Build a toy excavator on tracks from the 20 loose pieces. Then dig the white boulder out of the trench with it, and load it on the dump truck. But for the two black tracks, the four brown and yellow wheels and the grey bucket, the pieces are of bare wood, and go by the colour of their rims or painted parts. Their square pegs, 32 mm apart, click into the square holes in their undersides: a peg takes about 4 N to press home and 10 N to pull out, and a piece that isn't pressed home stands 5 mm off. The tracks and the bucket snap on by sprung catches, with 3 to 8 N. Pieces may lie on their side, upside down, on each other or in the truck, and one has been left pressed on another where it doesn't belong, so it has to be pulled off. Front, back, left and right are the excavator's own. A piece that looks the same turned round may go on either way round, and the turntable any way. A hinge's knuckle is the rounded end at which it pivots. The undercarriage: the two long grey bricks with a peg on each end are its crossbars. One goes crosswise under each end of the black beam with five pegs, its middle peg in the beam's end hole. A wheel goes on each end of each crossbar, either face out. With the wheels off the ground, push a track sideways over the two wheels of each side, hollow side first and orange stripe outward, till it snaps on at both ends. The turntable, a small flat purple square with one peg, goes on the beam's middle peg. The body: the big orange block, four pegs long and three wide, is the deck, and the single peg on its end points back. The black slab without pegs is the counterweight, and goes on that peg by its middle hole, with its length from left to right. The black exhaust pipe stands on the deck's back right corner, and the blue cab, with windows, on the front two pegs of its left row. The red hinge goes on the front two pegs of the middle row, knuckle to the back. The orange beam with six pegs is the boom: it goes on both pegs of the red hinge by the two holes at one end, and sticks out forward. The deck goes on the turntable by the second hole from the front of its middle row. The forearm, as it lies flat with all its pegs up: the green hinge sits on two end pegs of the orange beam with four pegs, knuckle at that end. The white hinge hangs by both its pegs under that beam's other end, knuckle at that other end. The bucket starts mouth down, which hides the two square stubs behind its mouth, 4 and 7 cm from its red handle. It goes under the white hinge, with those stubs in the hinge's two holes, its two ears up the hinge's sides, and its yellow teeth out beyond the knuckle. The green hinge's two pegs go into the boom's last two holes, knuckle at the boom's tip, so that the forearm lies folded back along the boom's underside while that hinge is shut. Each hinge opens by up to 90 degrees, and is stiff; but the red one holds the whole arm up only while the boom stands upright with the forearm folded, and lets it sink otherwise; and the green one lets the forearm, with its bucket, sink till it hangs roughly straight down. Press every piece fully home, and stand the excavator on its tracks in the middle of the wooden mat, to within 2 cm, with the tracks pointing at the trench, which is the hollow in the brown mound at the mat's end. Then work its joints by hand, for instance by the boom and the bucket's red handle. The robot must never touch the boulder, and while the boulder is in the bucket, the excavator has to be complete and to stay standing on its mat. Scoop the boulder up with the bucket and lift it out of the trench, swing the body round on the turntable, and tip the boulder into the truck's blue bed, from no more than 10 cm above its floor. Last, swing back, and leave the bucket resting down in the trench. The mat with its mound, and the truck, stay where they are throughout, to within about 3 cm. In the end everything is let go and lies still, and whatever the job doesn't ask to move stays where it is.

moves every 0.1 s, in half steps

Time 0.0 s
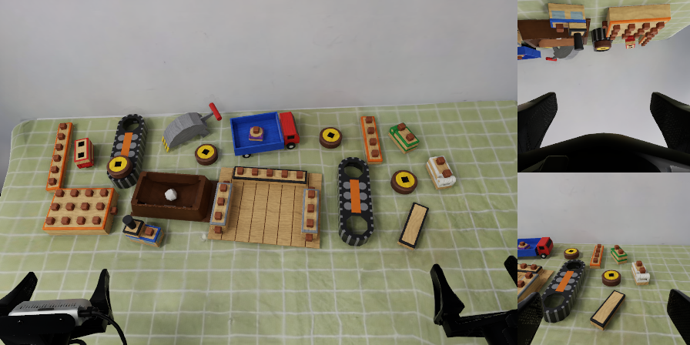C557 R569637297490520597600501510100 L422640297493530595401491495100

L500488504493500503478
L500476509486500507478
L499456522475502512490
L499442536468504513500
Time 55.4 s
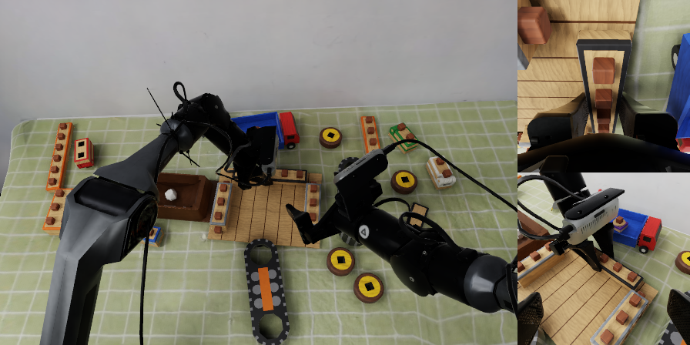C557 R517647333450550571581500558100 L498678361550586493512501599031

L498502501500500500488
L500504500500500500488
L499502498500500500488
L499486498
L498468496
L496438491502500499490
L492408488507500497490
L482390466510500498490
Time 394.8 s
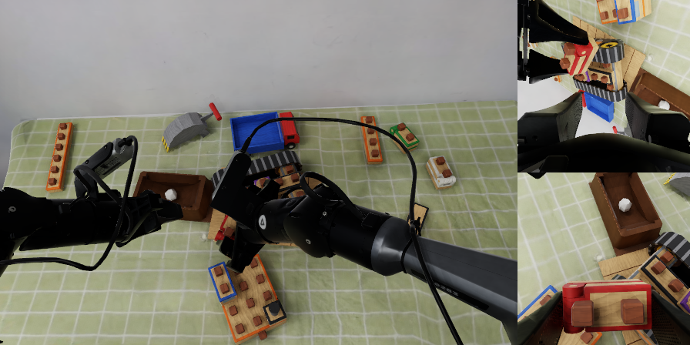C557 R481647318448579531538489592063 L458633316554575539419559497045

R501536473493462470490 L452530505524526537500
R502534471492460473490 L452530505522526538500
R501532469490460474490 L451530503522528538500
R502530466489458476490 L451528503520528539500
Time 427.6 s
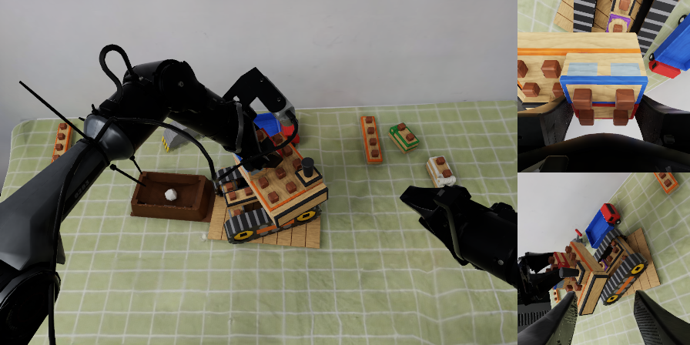C557 R545612309459554573560577477045 L497629344551584520453507588063

R540490581525512473500 L481522531507514514490
R532488569521510479500 L488516521505512511490
R531486572523508474500 L492520515502510508490
R535484579528506469500 L493526510501508506490
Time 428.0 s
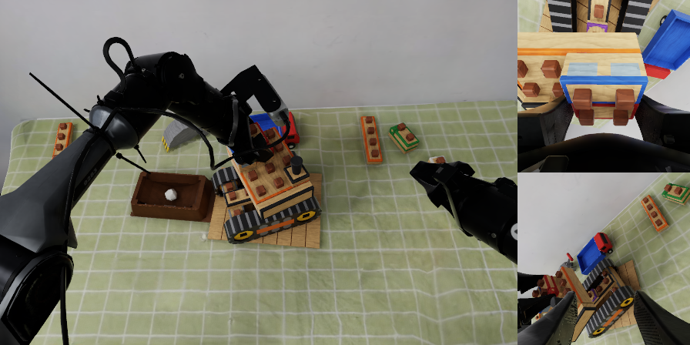C557 R551612319470552580569569480045 L494631349547586521459501591063

R536484587531504463500 L500520504500504504490
R535482590533502462500 L502514499
R525480587532498461500 L505508497
R519480584532494461500 L507506497
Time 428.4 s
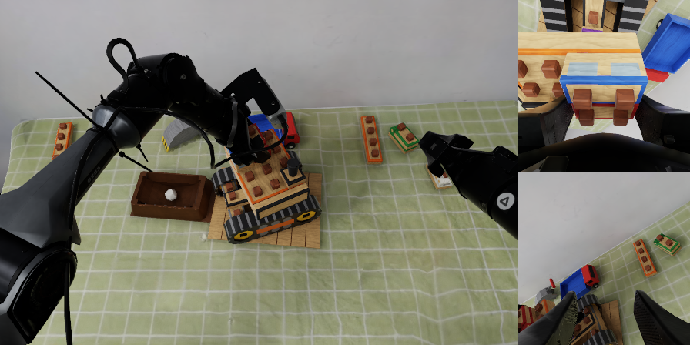C557 R557611331482546587583555488045 L493633350545587520460499592063

R509480580531490461500 L507504497
R502484576531486461500 L507504497
R492486572529480462500 L505504497
R484490569529478462500 L504504498
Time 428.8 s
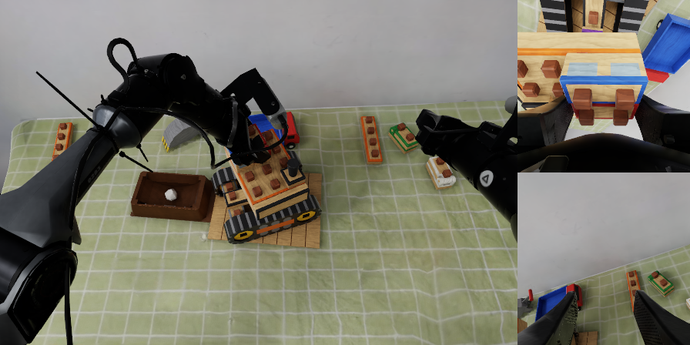C557 R559611343485538591593537500045 L493633350545587520460500592063

R474496563527474463500 L504504498
R470500558525470464500 L504502498
R463506553522466467500 L503504496
R454512548521464470500 L503502496
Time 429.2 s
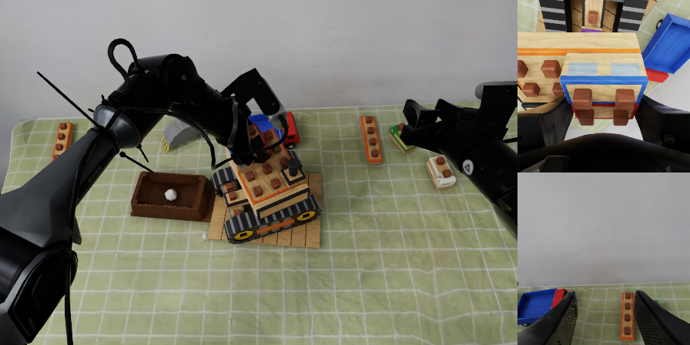C557 R556613351479532592597516516045 L494633350545587520460500592063

R445520539517460475500 L503502496
R442526532515458475500
R439534524513456476500
R435540517510454480500
